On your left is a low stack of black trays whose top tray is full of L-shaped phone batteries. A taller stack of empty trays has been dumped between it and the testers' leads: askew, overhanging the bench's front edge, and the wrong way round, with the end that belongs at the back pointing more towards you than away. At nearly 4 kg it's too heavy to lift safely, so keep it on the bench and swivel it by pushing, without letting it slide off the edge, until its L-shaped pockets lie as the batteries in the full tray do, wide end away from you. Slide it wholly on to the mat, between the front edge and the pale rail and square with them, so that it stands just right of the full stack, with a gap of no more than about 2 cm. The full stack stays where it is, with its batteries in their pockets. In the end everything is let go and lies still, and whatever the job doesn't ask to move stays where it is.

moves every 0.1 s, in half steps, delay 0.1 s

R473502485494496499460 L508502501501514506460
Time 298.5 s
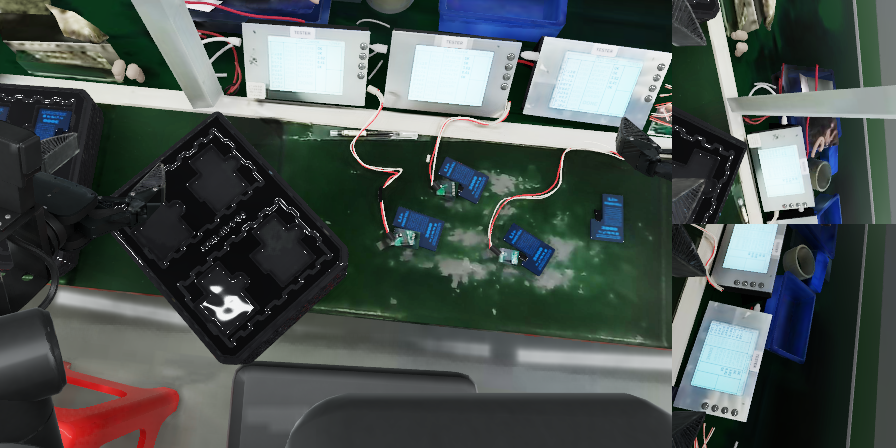C577 R598661328482559578598503520108e594649206 L435661314527559576594500467109e432648193

R448506469489490496460 L516502499504526511460
R453502478493490495460 L511506496502522512460
R455504476491492495460 L511508496500522512460
R443506467487490496460 L516506497502530514460
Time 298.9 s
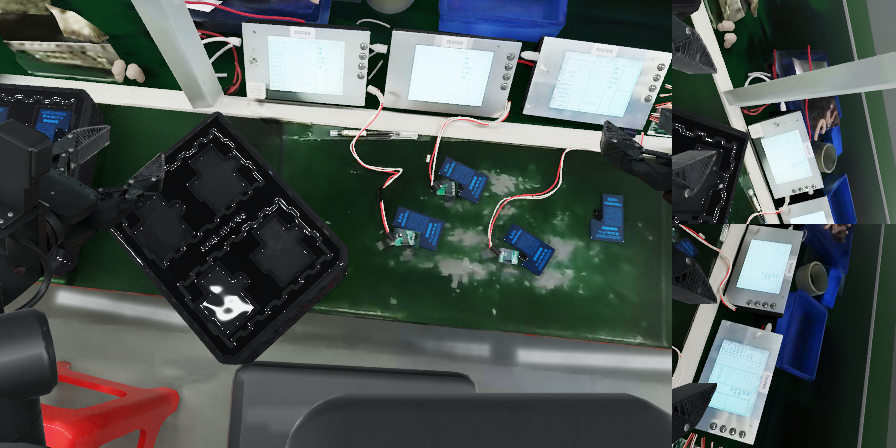C577 R590663323480565574597503525067e595648206 L438661314534559573588507453067e426645191

R453500478493490497460 L512508498502522510460e456476494
R456502479498488498468 L509510496502522510468e455474496
R471502483493496497481 L504504497501516508481
R459506475487494498491e584454503 L506506497500520510492
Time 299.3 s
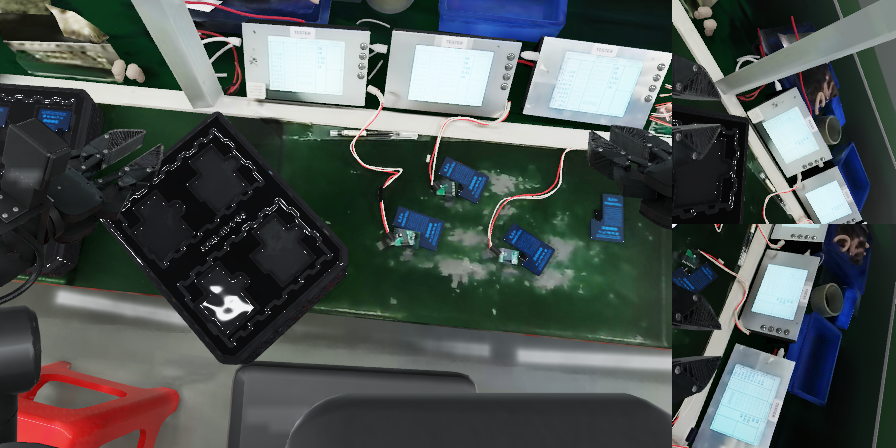C577 R581663318476568569595502531022e597647206 L441662314542560568578514439022e418640191

R470502481487496498500e601442519 L508504499501516508500
R462496468485494495500e607436530 L510506498502522512500
R445490455482492493500e596436538 L518508497503532516500
R456488459487492494500e582442528 L510506498502520510500
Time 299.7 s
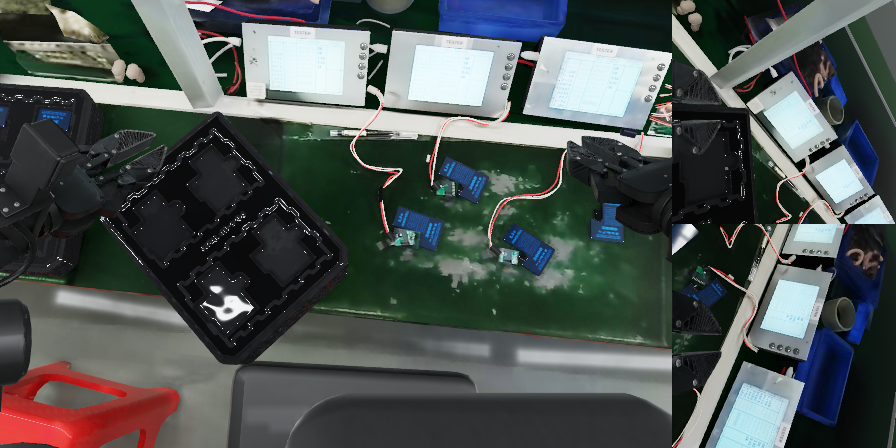C577 R574666316474572565594503534017e605643208 L443662314547562562567521428017e412637192

R447490453485490495500e557456536 L509508496502520510500
R443496451483490495500e538468544 L517508495502532514500
R438502458483488495500e534466545 L518508497503536518500
R441506466485488495500 L516508499503536518500
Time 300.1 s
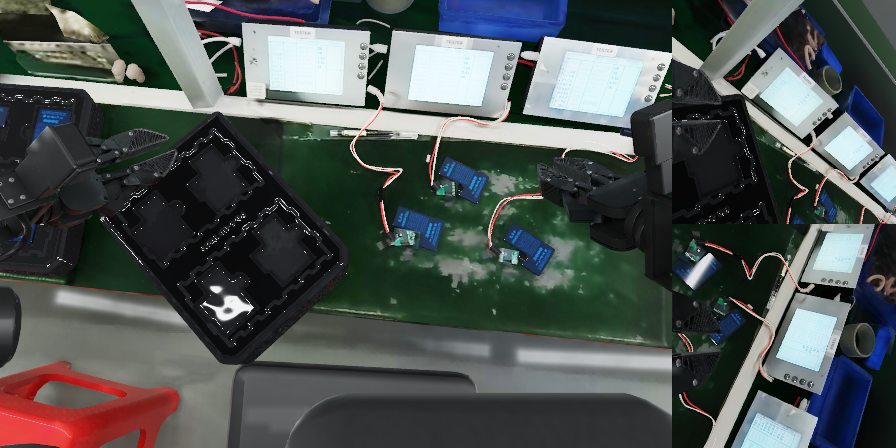C577 R564665308473578556592504539017e614636214 L446663313553566554549528417017e404632195

R446508469487488494500 L518506501505538517500
R446508469489488496500e537454536 L516506501505536517500
R446506471489490496500e533454539 L516506499503536518500
R449506466489490494500 L516504499503536518500
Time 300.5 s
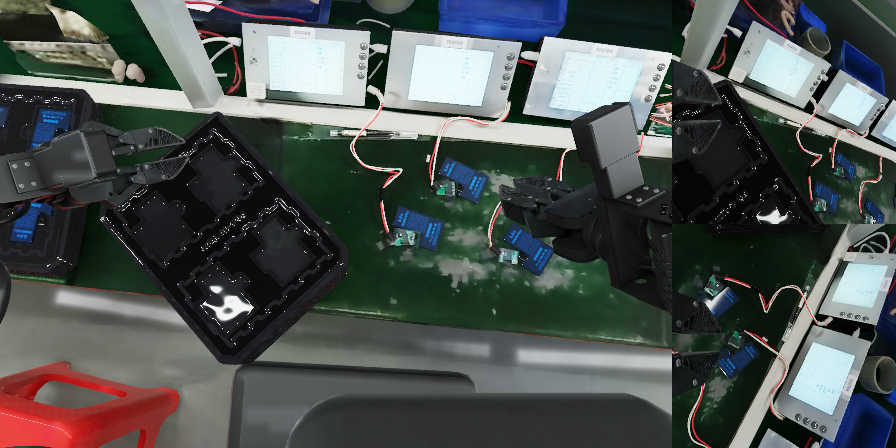C577 R552666301471584547589505546017e620629222 L450664313557571541522535409017e397627203

R448506471489488496500 L516504501505536517500
R450506472489490498500 L516504501505536517500
R451504476491492497500e498482543 L514506501505536517500
R451504474491490497500e498480545 L514504501505538517500
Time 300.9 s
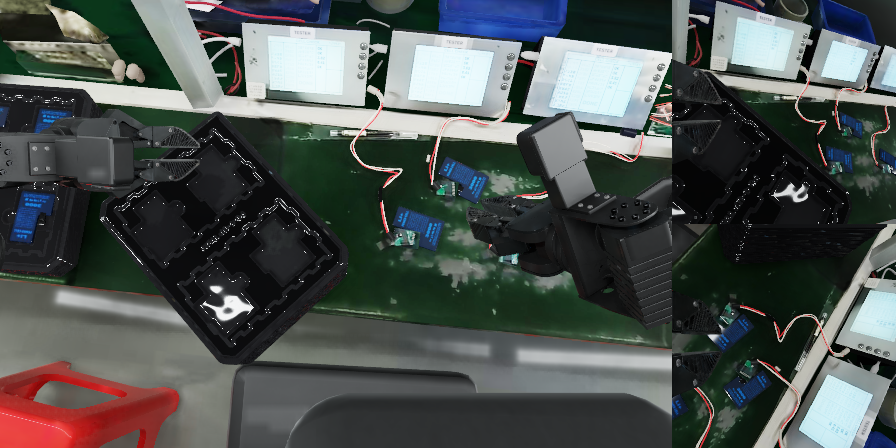C577 R542668295471588538586507551017e620626230 L454665312557577528493539408017e391621212

R457504475491490495500 L514504501505536517500
R457504475491492497500 L513504504505536517500
R457504477491492497500 L513504504505536517500
R457504477491492497500e490480546 L513502506505536517500
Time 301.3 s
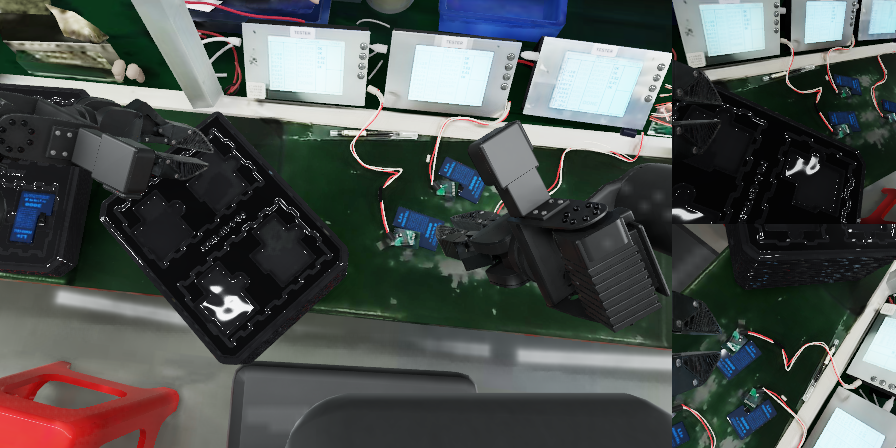C577 R533669289471591530583508556017e618624238 L457666312554583516464540415017e388615223

R458502479491492497500e494472548 L513502506505536517500
R466502482493492495500 L513502506505536517500
R466504482493492497500 L516500507505536517500
R464504480494494499500e484482537 L516500509507538515500
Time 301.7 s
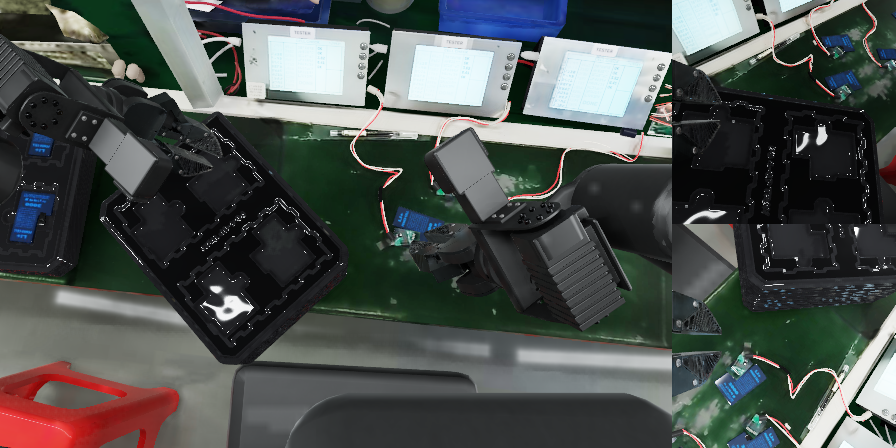C577 R525669285471593523580510559017e615621246 L459668312545589505439535429017e390616235

R466502482493494497500e489474541 L516500511507536515500
R471502485495494497500 L514500510505536515500
R471502485493494497500 L514500510505536515500
R471504483493494497500e484480535 L512500512507536515500e522488557
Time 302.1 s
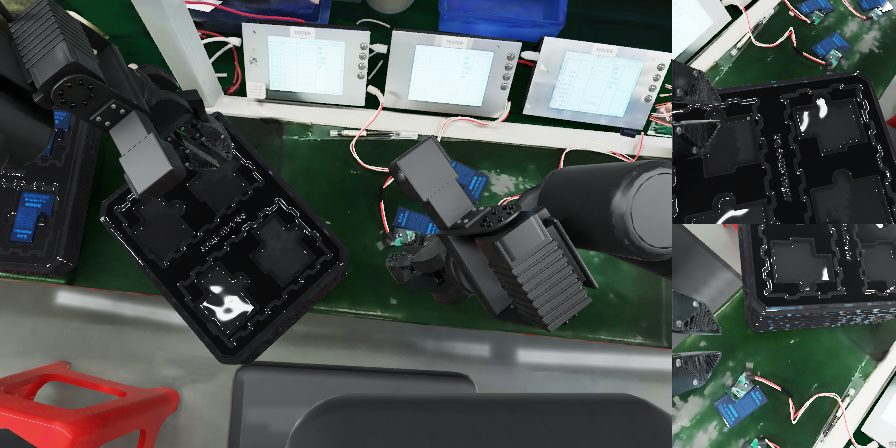C577 R519670281471594518578512562017e611619252 L461668313535594497418529450017e395618245

R471502487496494499500e488470537 L512500512507536515500e518478558
R478502490495494497500 L508500513505536517500
R477502488495496497500 L510502512505536517500
R477502488496496499500 L513502514505536517500
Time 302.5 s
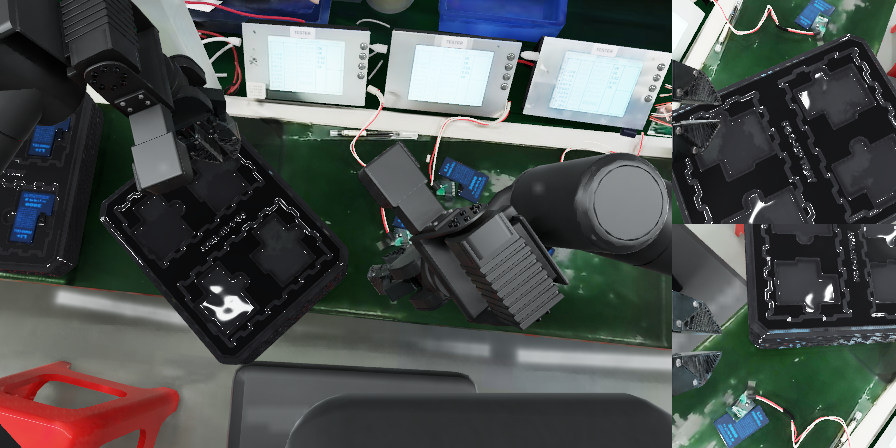C577 R513671278472595512575514564017e608616258 L463669315522597493405520474017e401616256

R477502488496496499500e489470528 L511502514505536517500e526470554
R480502491496496499500e490462532 L511502516505538515500e524462555
R487500494 L501500518505538517500
R484502491498498498500 L505502519505536517500
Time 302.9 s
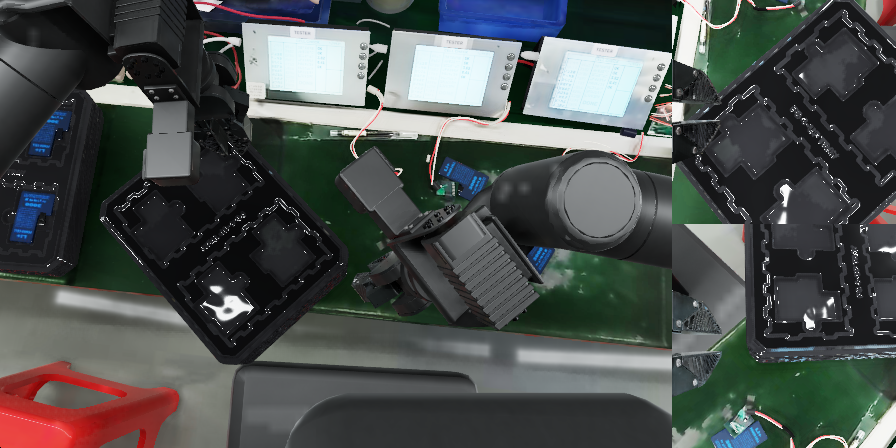C577 R509671275472596509574515566017e605612263 L465670317508599493400508501017e407613266

R484502491496498499500e485478521 L508502521505536517500
R486502492496498499500e488472524 L508502521505536517500e537462546
R491500497499498496500 L506500523505536515500e535454547
R489500496498496498500 L499498529507538517500
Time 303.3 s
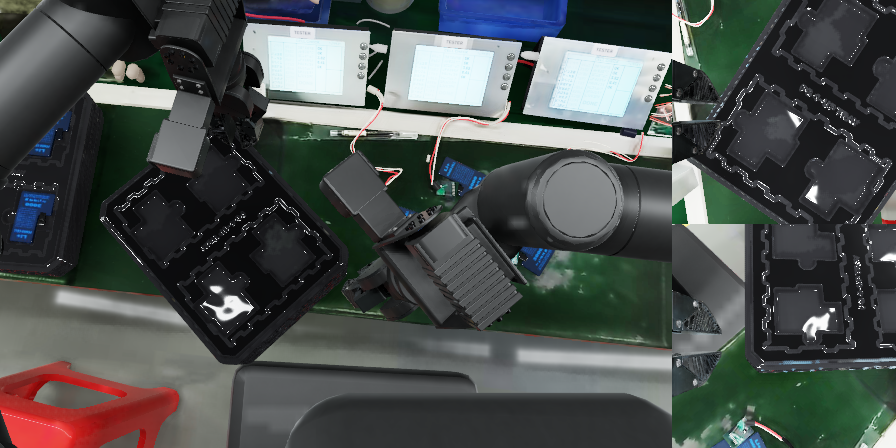C577 R506671273473596506573516566017e603609266 L466671321495600496404496527017e416609275

R491502495 L501502530505536517500
R493502497e494478513 L504502532505536519500
R493502495e495474515 L504502532505534517500e549460536
R498498500500498498500 L501500530504530513500e542458531
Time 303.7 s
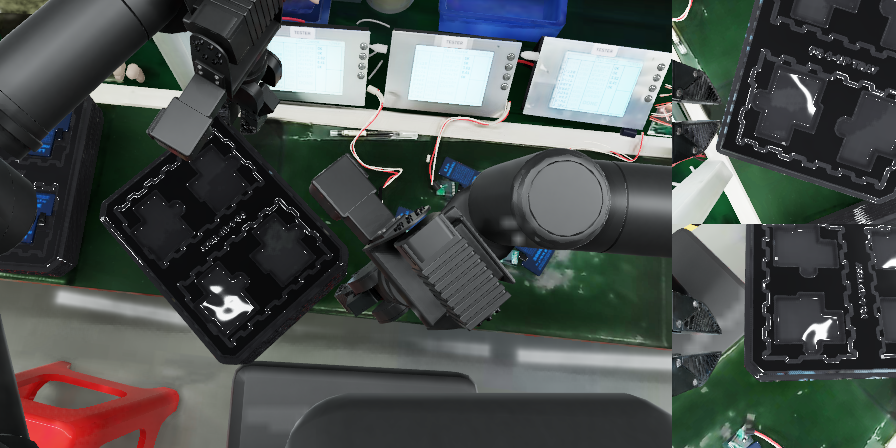C577 R504672272473596504572517567017e601607268 L467672326483598502416484551017e425604283

R498500500 L495494527504522513500
R498500500 L500498520502516510500
L501502516501514508500
L499500514503512506500
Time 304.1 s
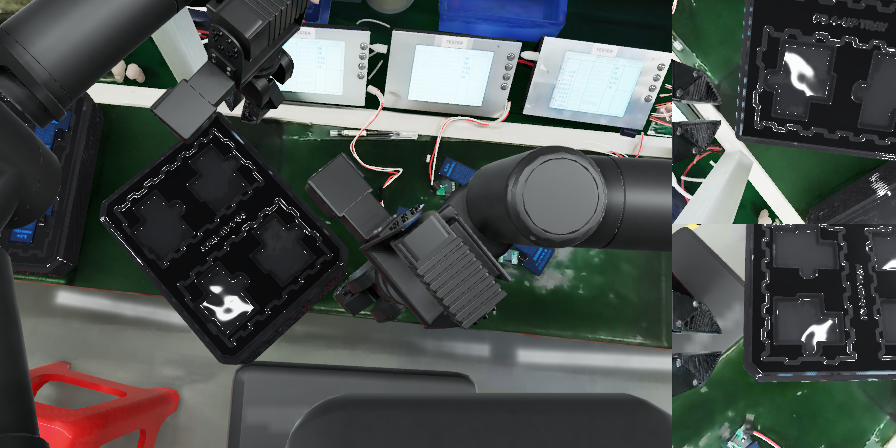C577 R504672272473596504572517567017e600605270 L466672331476597507426477563017e432598287

Re499480508 L499498514503512506500
Re500478510 L499496514503512506500
L501494516503512506500
L500496510501508504500
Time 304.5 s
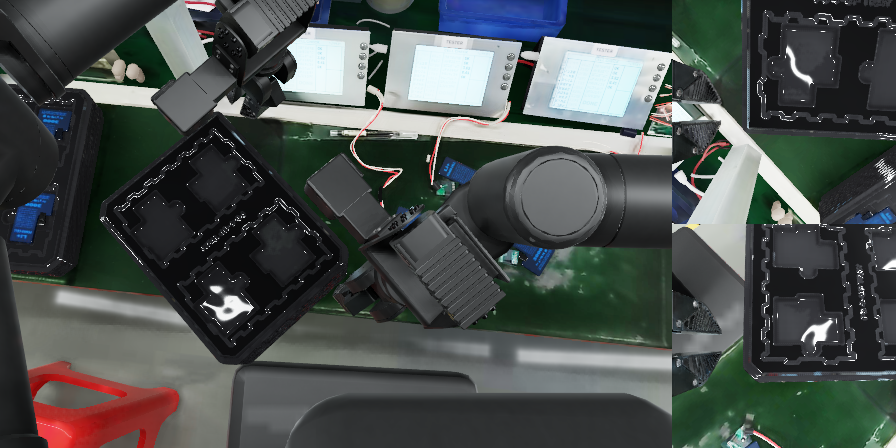C577 R504672272474596504572517568017e600603270 L466672334474596511432474568017e434592289

L501496506
hold
hold
hold
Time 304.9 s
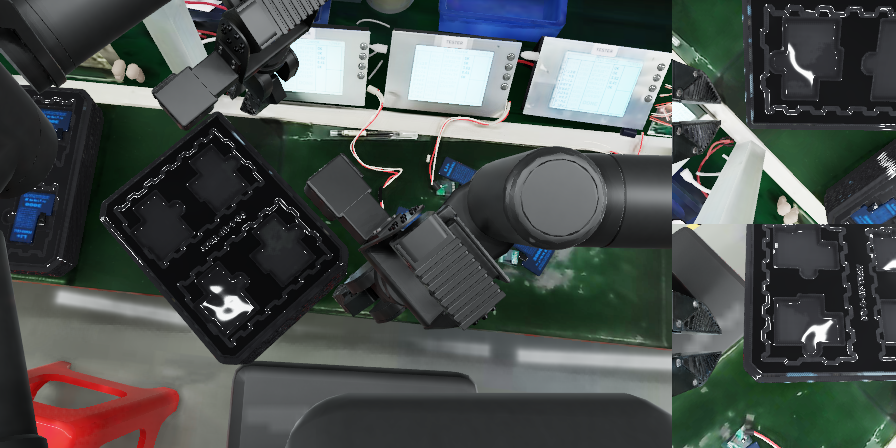C577 R504672272473596504572517568017e600603270 L467672335473596512434473570017e436590290

hold
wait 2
R498520500 L497520496
R496540501 L497540494
R496554499 L500552488
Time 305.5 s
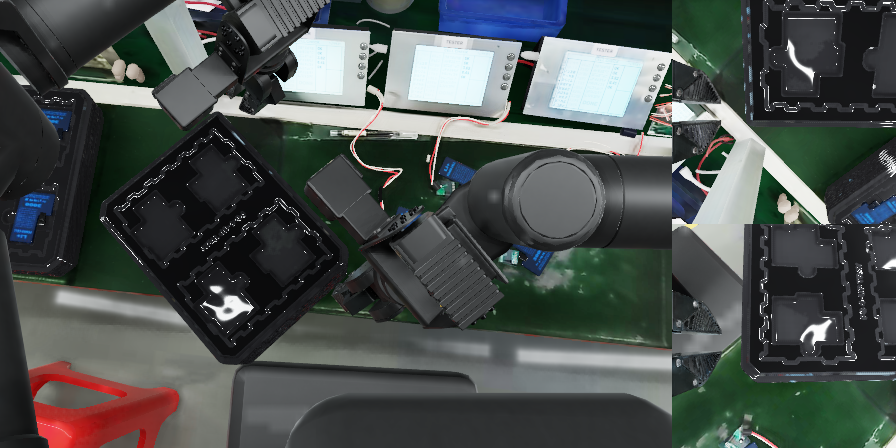C577 R503674272473596504572517568017e600604270 L466674335472595512434471570017e436591290

R495554497 L500554488e495514497
R497554496 L500554488e495504497
R497552496 L493548493
R491540506 L485536486
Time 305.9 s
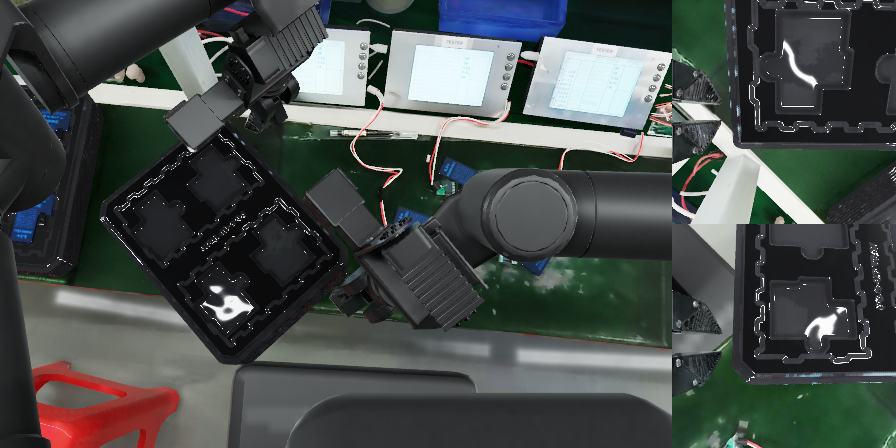C577 R502684273473596504572517568017e599608269 L466684333473595512434472570017e435594289

R484528515 L482528477
R485512519 L483514483e477482498
R488502514502502500500 L488508488500502500500e486472502
R490494514502502502500 L485498497
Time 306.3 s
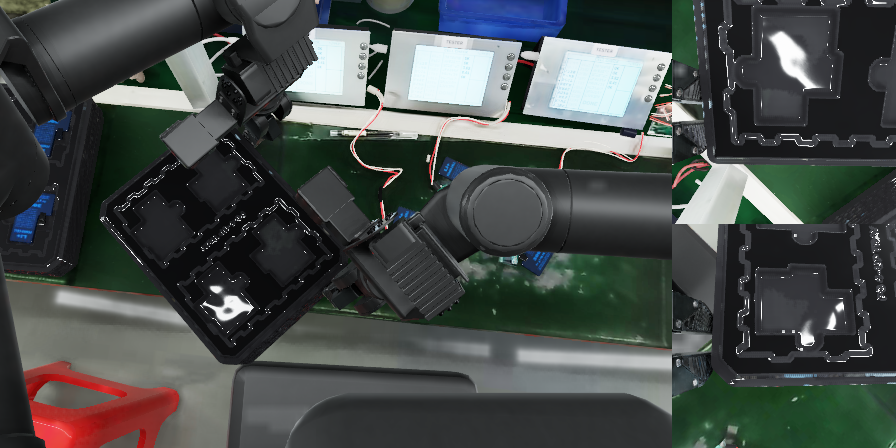C577 R500688275473596504572517567017e596610270 L464689330473596511434473570017e432595288

R491490518505502503500 L481500497499500504500
R490488522 L479504498
R486486527505502503500 L477504496499498504500e496480503
R485486527505500503500 L473504497501496506500e492476501
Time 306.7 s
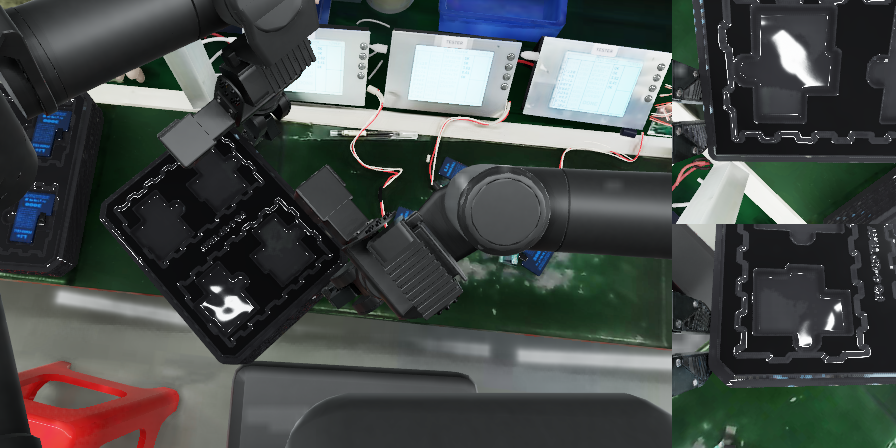C577 R500688275473596504572517567017e595610270 L464689330474596512434473570017e431592288

R485486529507500503500 L469502495501496506500
R483486529507498503500 L467504496501496504500
R483488527507496503500 L466504494501496504500
R483488529507496503500 L466504492501494506500
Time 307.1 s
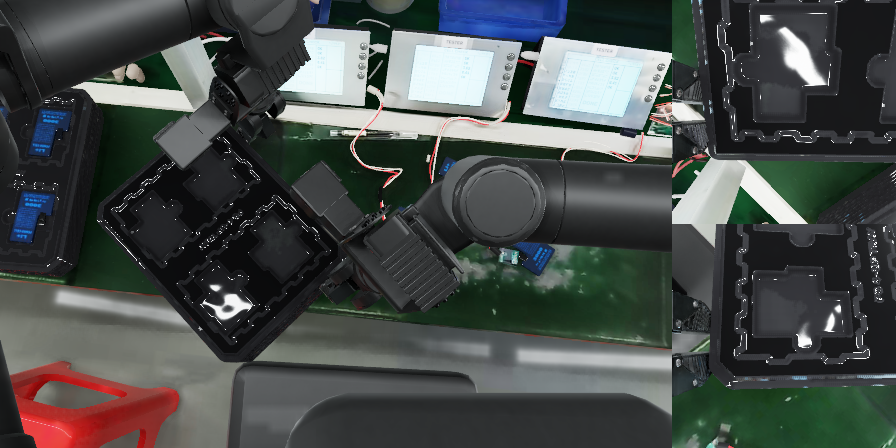C577 R499688277474596504570517569017e594609271 L461688331473595514432471568017e430589288

R483488529504496501500 L466504490501494504500e485486497
R483488527504496501500 L466506490501494504500e483484495
R481488528507496503500e485498507 L461506489499494504500
R481488528507496503500 L463506486499494504500
